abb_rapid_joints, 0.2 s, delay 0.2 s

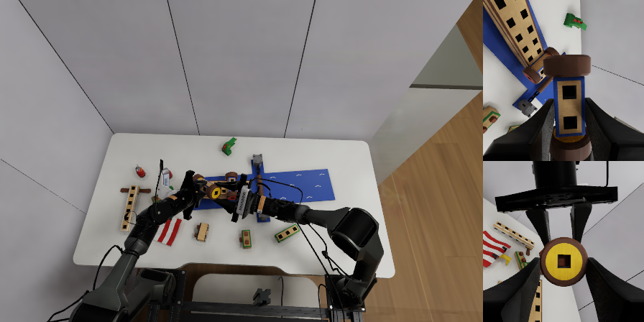R joints 48 109 -51 -33 -56 -28, 265 127 245, 27 96 -2, 69 -18 70, 51. L joints -9 63 -35 -46 27 -46, 283 182 241, 65 -46 -61, 64 -11 76, 32. Camera -82 42 1089, 48 1 -88, 2 -100 0
T_ROB_R: MoveAbsJ [47.8,109.1,-51.4,-32.5,-55.9,-27.6], vmax, fine, tool0;
T_ROB_R: g_MoveTo 50.7;
T_ROB_L: MoveAbsJ [-8.5,62.5,-34.7,-46.4,26.6,-46.5], vmax, fine, tool0;
T_ROB_L: g_MoveTo 31.9;

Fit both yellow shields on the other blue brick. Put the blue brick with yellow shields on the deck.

T_ROB_R: MoveAbsJ [47.2,110.8,-52.6,-33.3,-53.0,-27.5], vmax, fine, tool0;
T_ROB_R: g_MoveTo 37.8;
T_ROB_L: MoveAbsJ [-9.7,61.8,-34.6,-48.3,29.3,-46.2], vmax, fine, tool0;
T_ROB_L: g_MoveTo 17.1;
